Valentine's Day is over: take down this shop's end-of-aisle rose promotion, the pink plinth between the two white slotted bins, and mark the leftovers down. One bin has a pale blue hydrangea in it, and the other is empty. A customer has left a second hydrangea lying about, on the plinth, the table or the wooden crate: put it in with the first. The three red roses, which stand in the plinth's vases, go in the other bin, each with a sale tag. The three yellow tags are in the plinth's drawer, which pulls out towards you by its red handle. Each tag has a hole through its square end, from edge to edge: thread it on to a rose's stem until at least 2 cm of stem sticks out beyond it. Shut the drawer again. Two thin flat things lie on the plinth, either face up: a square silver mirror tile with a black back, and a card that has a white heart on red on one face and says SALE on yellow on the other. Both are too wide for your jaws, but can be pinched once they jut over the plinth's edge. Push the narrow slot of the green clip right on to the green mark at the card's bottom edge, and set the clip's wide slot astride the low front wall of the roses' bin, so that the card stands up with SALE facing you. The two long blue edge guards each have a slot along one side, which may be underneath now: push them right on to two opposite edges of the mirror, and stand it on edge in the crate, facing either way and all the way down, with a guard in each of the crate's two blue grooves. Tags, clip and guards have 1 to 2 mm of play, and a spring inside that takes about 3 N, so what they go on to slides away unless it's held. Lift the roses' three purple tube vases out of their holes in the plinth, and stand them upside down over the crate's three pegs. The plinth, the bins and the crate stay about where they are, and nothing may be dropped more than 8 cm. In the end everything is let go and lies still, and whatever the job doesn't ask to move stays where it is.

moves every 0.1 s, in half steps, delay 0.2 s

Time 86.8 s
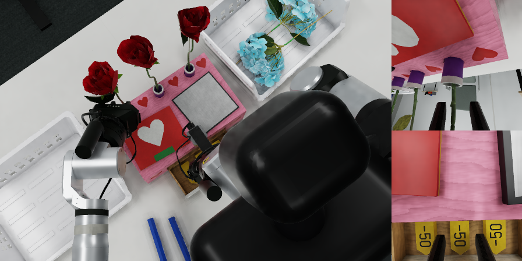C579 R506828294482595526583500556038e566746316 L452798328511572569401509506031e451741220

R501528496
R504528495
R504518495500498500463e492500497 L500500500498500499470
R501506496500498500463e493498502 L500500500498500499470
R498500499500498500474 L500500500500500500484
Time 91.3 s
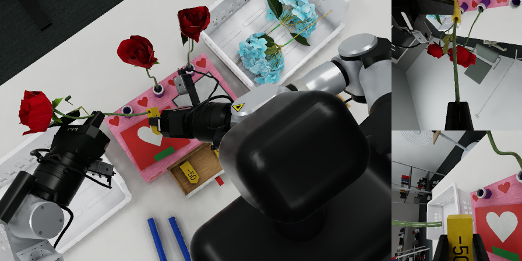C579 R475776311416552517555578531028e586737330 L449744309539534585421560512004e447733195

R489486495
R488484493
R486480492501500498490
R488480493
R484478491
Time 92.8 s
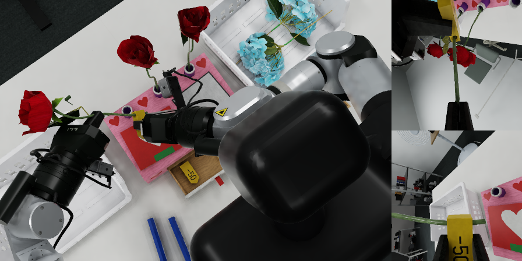C579 R467766307420557520560574530028e573736331 L449743309539534585421560512004e447733195

R492490494
R495496496
R497496498
R497498498
R497498498
R497498498
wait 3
R501500498500500500516
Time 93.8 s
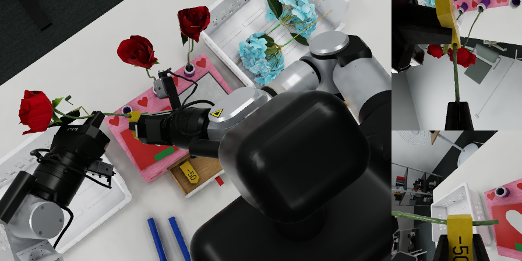C579 R466765306420557520560574530028e570735331 L449744309539534585421560512004e447733195

R500500500500500500516
R500500500500500500513
hold
hold
hold
hold
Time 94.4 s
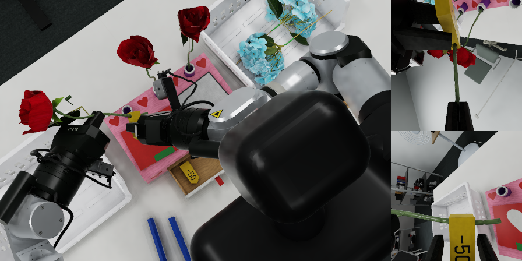C579 R466764306420557519560574530042e571735331 L449744309539534585421560512004e447733195

R525484496
R547464490
R555456486
R557458487
R535476493
R511494498
hold
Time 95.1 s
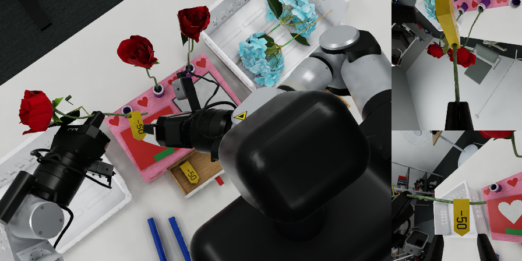C579 R477755303420557519560574531042e575734333 L449744309539534585421560512004e446732195

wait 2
L483466483497510510497
L465432467492520521497
L447412464490522527497
L448412462490522527497
L467446478494512518497
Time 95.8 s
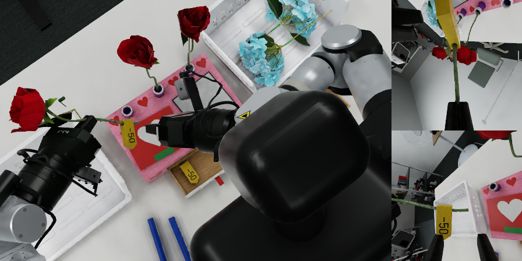C579 R477755303420557519560574530042e576733333 L444733303545543578417552519004e441726195

L485482497500502507497
hold
hold
hold
L497508500499500502497e500500500
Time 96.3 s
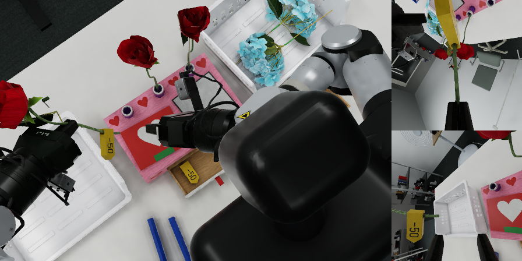C579 R477755303420557519560574530042e576733333 L440726301545548575414546522004e435718197

L492528504497502508497e500502503
L484554505494502518497e500504507
L476578505492506528497e500508510
L470602503488510536497e501510516
L467620498483514540497e501512518
L465634490480520545497e500512520
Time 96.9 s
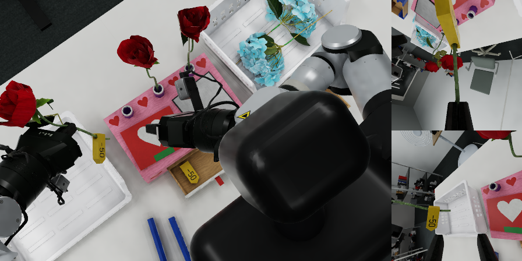C579 R477755303420557519560574530042e576733333 L435742301537561570407528525004e435719199

L465644480478526551497e502512521
L462648467473534554497e502514521
L461648454470540555497e502514524
L459640445467546555497e503512522
L456630438464552556497e502512524
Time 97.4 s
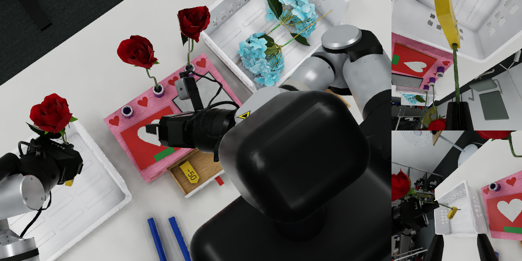C579 R477755303420557519560574530042e576733333 L424780294516588545413491549004e436722204

L451614435462558552497e502512524
L451598432460560548497e503510522
L450582433461558546497e503510520
L452564440463556540497e504508518
L453548449465552534497e503508517
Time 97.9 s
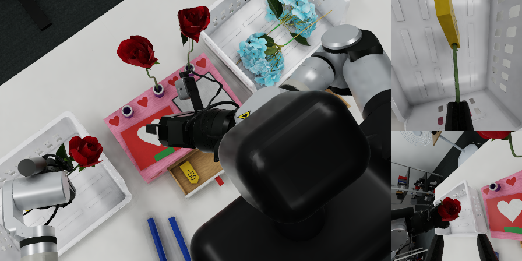C579 R477755303420557519560574530042e576733333 L410808276484598512459483590004e436725210

L458534459469546529497e503506517
L466522468473538523497e502504514
L474514478480528517497e503504510
L484508488487516511497e501502506
L495504496495506504497e500500503
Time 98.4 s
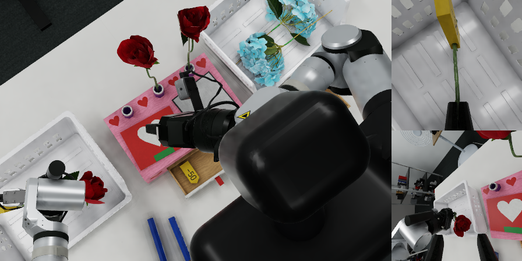C579 R477755303420557519560574530042e576733333 L400817266462592496499504600004e437727213

hold
hold
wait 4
L500508500500500507497
L498518499499500514497
L504526498498500516497
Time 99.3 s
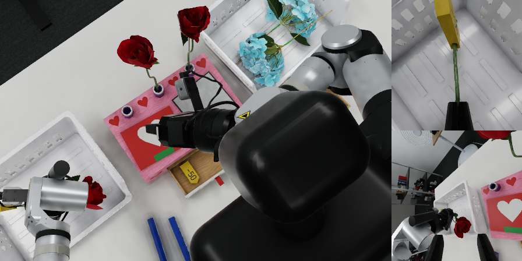C579 R477755303420557519560574530042e576733333 L399817266458591495501506600004e438728214

L502528497497500515497
L504528498498500513497
L503526500498500516497
L503526500498500516497
L504526498498500516497
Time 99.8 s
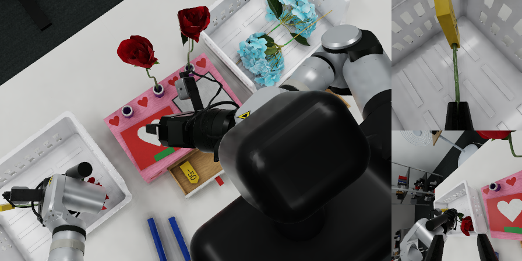C579 R477755303420557519560574530042e576733333 L398823266444583494501507600004e442733217

L503524500498500516497
L506526499497500515497
L507518498497500508524
L508512496500500500524
L502504497501500498517
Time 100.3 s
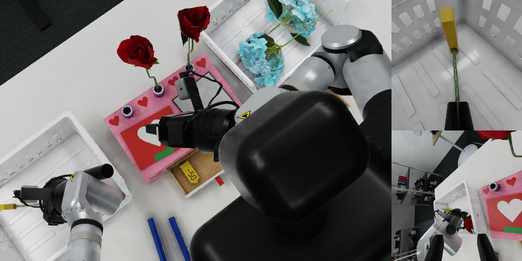C579 R477755303420557519560574530042e576733333 L399829266434575493500509600011e447738221

L501502496
hold
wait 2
L512458501
L525416503
L516396505
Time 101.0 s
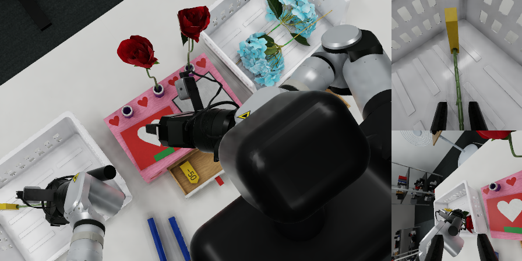C579 R477755303420557519560574530042e576733333 L400826265435575493500509600028e446737219

L507394500
L500392500505494496500
L500392500509490492500
L497392500513484485500
L496392499516480482500
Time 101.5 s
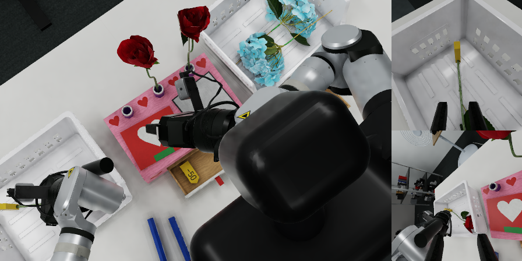C579 R477755303420557519560574530042e576733333 L404799266438578493496506600028e438727211

L492434501536448494500
L492478501555418506500
L505504496533450502500
L504504498507490500500
hold
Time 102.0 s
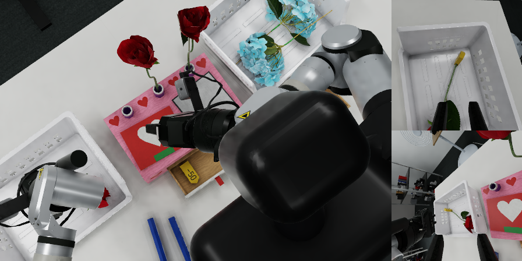C579 R477755303420557519560574530042e576733333 L403786266445584493455478587028e435722206

hold
hold
R500512497501498496500e496500499
R499544492501498486500e488506493
R498584479502496474500e473514483
R503618465503492465500e462518474
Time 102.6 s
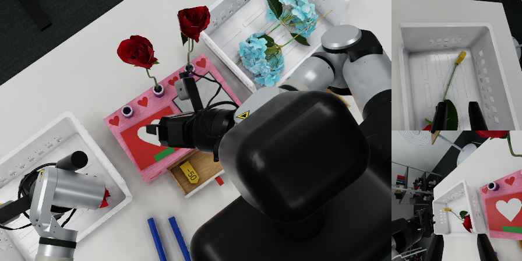C579 R478760303423561519563571531042e574734332 L403786266445583493455478587028e435723206

R513640455505488456500e455522467
R527650450509486450500e448522459
R536648447512484449500e444522454
R545638449514482451500e447518451
R549620457514482453500e449514451
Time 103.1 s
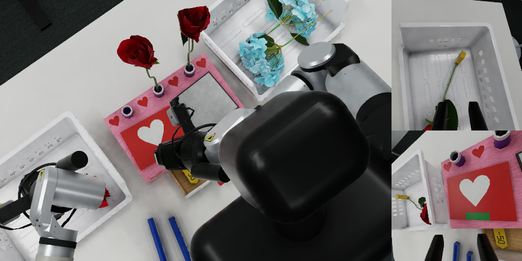C579 R484796293451586518583538542042e564739324 L403786266445583493456478587028e435723206

R549598467515482459500e454510454
R542574476515484466500e462508460
R532552484511488475500e471504469
R517528490505492486500e481502481
R504510498504496495500e492500491
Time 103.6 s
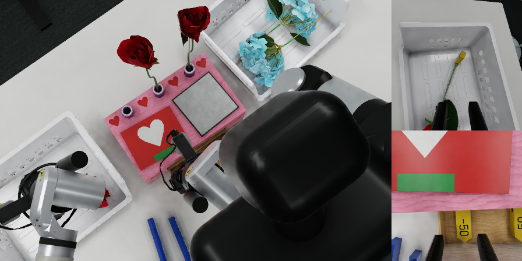C579 R496820286481595524583503555042e555742314 L403786266445583493456478587028e435723206

hold
hold
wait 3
L508506509502498497500e501504506
L528522536515494489500e505512514
L557540574532488476500e512524524
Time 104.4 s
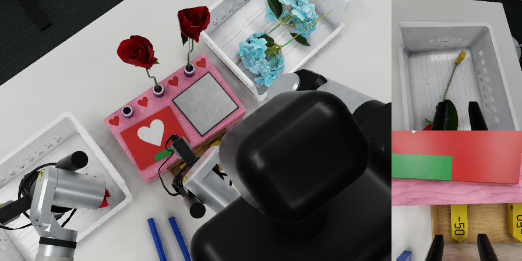C579 R497821285482595525582500557042e553742312 L404786266446584493455477586028e436724207

L588552604543480465500e518534536
L613552630550474455500e525540548
L633544647553470445500e531544555
L649528656552468439500e536542559
L655506653549464437500e539538561
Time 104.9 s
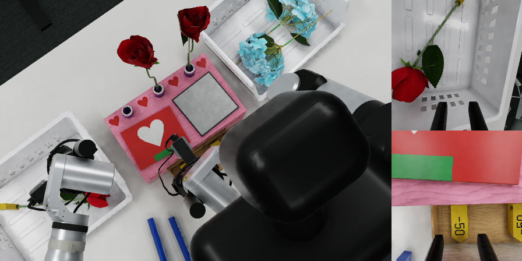C579 R497821285482595525582500557042e553742312 L428799294476595522429467562028e441731216

L654488645543466435500e541534560
L640476627536470437500e539526556
L616468605527474446500e535520548
L588470577518480459500e527514537
L553480546511488475500e518508523
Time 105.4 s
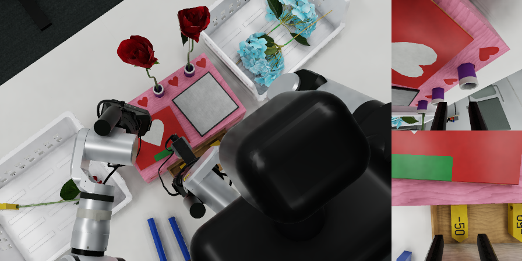C579 R497821285482595525582500557042e553742312 L465796329515582554404500527028e450739228

L521492518504496491500e506502509
L504498505
hold
hold
hold
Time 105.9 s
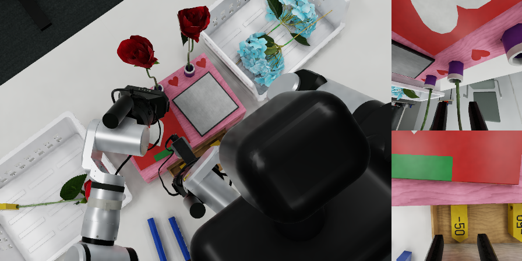C579 R497821285482595525582500557042e553742312 L472794335521578559403509523028e453741233

hold
R500510500 L500504510
R499520502 L503508520
R500526500 L508508526
R501528498 L510508527
R500528497 L510508527
R500528497 L511508525
R502528497 L508508526
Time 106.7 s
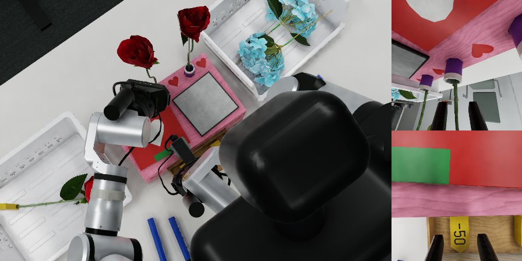C579 R496827286482595526582500557042e553743310 L473796340521578559403509522028e455741238

R504528495 L508508526
R504528495 L507504515
R501528496 L505500506
R502516497498500499460 L502500501500500500472
R504508495498500499460 L502500501500500500472
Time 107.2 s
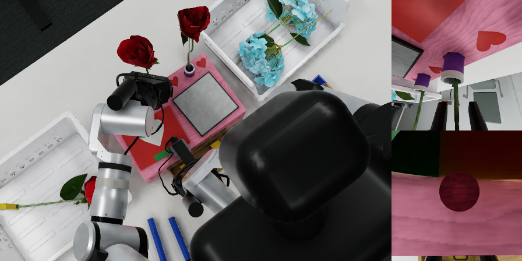C579 R496834287482595526582500557043e553744307 L474798345521578559403509522028e457740243

R500500500500500500500 L500500500
R500500500 L500500500500500500509
R501502498500500500504 L500500500500500500510
L500500500500500500508
hold
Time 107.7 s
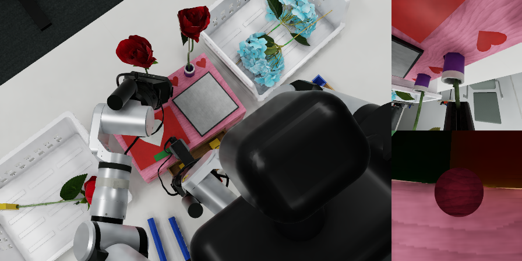C579 R495833287482594527582499558028e552744307 L474798345521578559403509522012e457740243

hold
hold
R501502498496502499500 L503500500
R504504498494504498500
R503504500496502499470 L503500500500500500487
R501504498498500499470 L503502500500500500487
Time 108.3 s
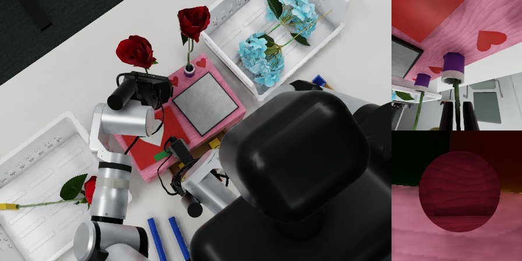C579 R495833287482595526582500557030e552744307 L474798345521578559403509522013e458740243

R501502498498500499474 L503502500500500500495
R501502498498500499474
R501502498497500500474
R502456497 L499456504
R504410495 L497410510
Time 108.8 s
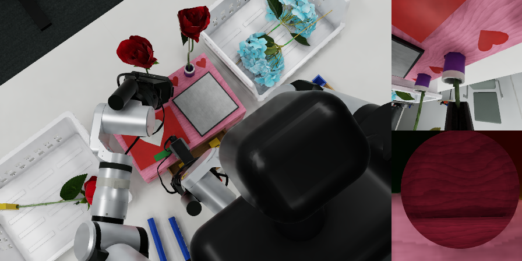C579 R495833287482595526582500557028e552743309 L474798345521578559403509522004e457739243

R496392499499502504490 L493386520
R498396503501502506490 L490388520
R491414516497510518490 L491408516
R480430527494516528490 L492424514
R483440540495520531490 L492434511
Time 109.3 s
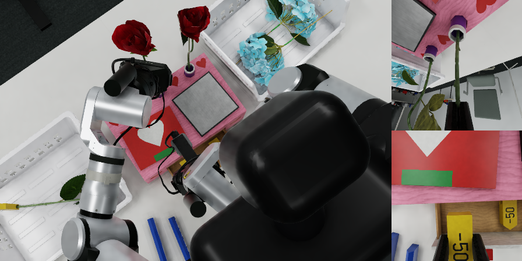C579 R495810286478594525584506553028e555740317 L474775347521578559403510522004e452734246

R483442540495520531490 L493434512
R485442541495518531490e535482540 L491434508501500498497
R483440540495520531490e533482536 L489434502
R483442540496518529490 L474436478507500483497
R484446535496516529490 L463440456512498469497
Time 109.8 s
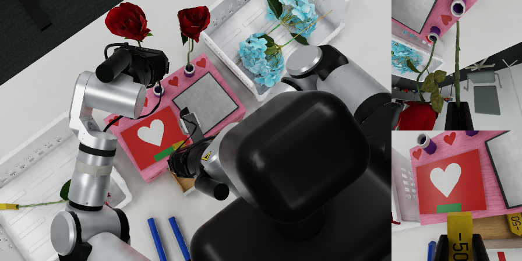C579 R491794296457586527587533537028e563737326 L473760349522578558403511523004e448729247

R486450532495516526490 L447450441512494467497
R486450532495516526490 L449450438513496465497
R485450534495516526490 L449450438513498465497
R486452532495516526490 L448452439510496465497
R486450532495516526490 L449450441510496465497
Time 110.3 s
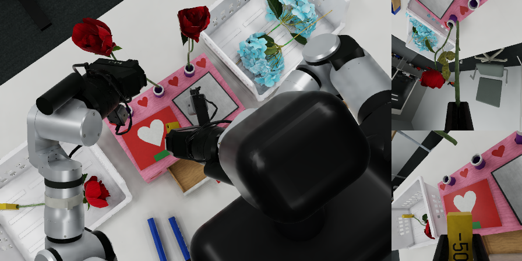C579 R486780305440574532580555522028e570735330 L464745335544560566411538526004e442730233

R486450532494516525490 L451450439510496465497
R486450532495516526490 L451452439510496465497
R486450532495516526490 L451452439510496465497
R493472517497508515490 L467474464507498480497
R498492506 L485494489
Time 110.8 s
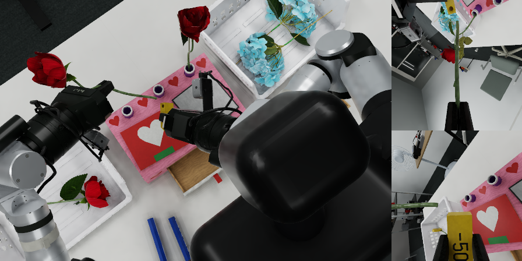C579 R482767313430559539567574508028e575735332 L453732319559536572427562529004e441732220

hold
L497496500
L497496500
hold
hold
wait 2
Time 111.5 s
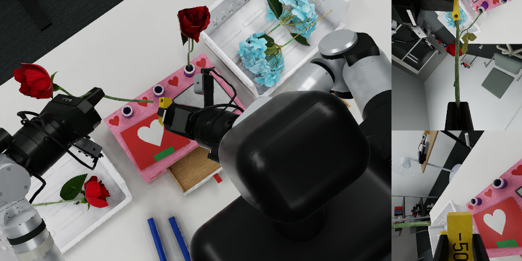C579 R482766314429558540565575507028e576735332 L451731318560534573428563529004e441732217

hold
R494496495504498495490
R488490493507496488490
R483486493507496488490
R484482495504498495490
R484484495
R484484498
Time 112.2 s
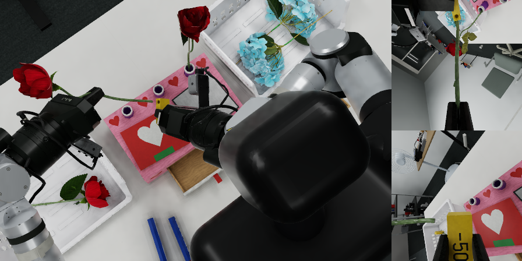C579 R480764313432562540570570511028e571734332 L451731318560534573428563530004e441732218

R484484498
R488488499
R488490499502498501490
R485486497
R482484497503498502490
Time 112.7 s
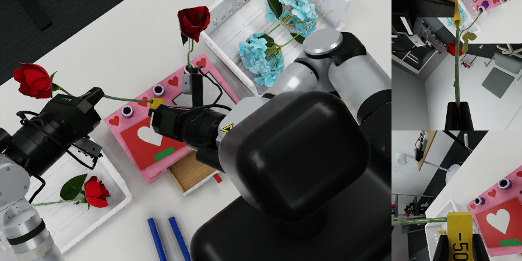C579 R477761313432561540570570511028e567733332 L451731318560534573428563530004e441732218

R482482497
R482482497503496502490
R482482497
R482482497
R487486498
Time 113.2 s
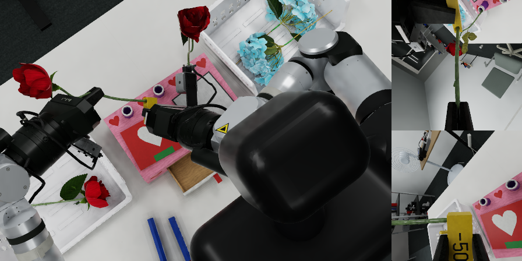C579 R473758312431560540569571514028e564732331 L451731318560534573428563530004e441732218

R488486496503498502490
R486484495505496504490
R484482495505496504490
R482482494505496504490
R482482494504496505490
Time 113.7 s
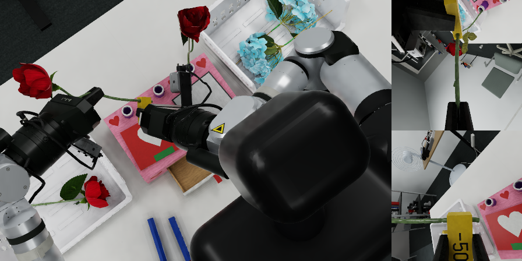C579 R471755312429558540568571516028e561731331 L451731318560534573428563530004e441732218

R485482494502496504490
R491488496
R494494498
R497496498
R497496498
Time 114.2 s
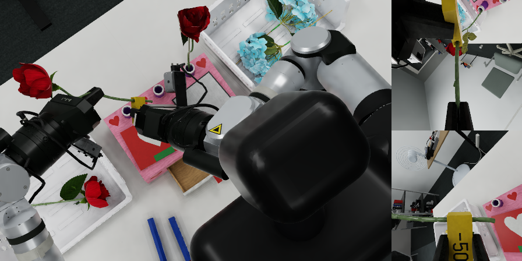C579 R468753311428557539566573518028e560730331 L451731318560534573428563530004e441732218

R497496498
R497498498
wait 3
R500500500500500500516
R500500500500500500516
R500500500500500500513
hold
hold
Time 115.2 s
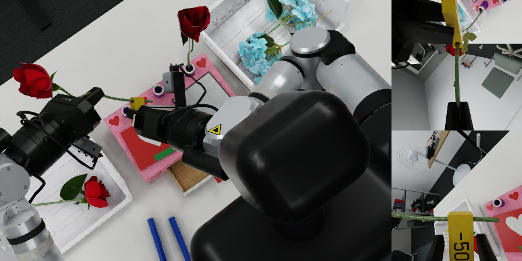C579 R468752311427556539566573518042e559730331 L451731318560534573428563530004e441732218

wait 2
R523482489
R544464478
R550456472
R549456474
R527474483
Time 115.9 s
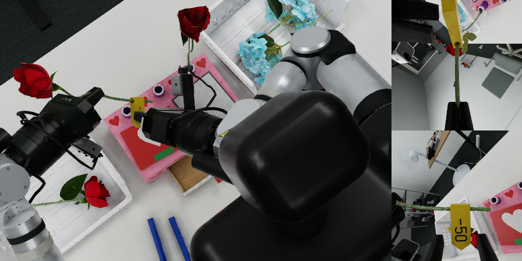C579 R475747307428556540566572519042e559730331 L451731318560534573428563530004e441732218

R506492492
hold
hold
L474476481496490492497
L447454461492482484497
L434444452491482486497
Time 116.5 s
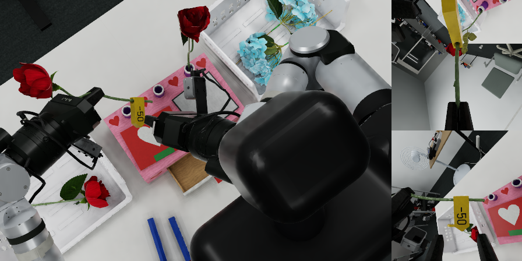C579 R478743305427556539566573519042e558730331 L450729317559533574430566527004e440731216

L435444453491482486497
L434444452492480484497
L434444452490480483497
L460468470494488491497
L486490492
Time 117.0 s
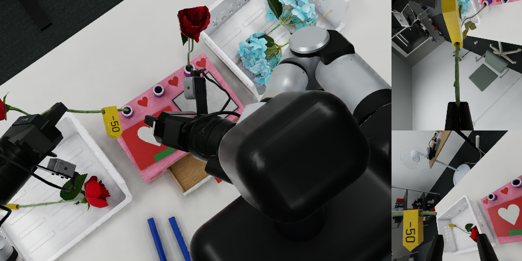C579 R478743305427556539566573518042e558730331 L433715304551531580438578509004e437725208

hold
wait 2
L484512505498492493497e504506501
L438548514493468475497e519528501
L381606517487440451497e540558502
L348678498479418427497e562578503
